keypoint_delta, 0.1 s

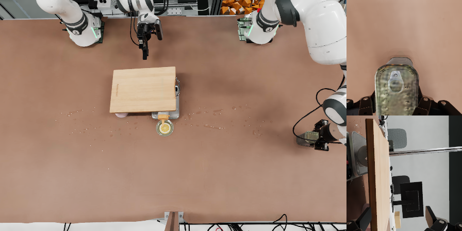R -173 901 628, 0 -4 -100, -7 -100 4, 85. L 653 997 209, 1 100 1, -21 1 -98, 57. Camera 1063, -2 95 32, 100 2 0

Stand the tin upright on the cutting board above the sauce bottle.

R502501500500500500500500500 L474461507505499538492501458
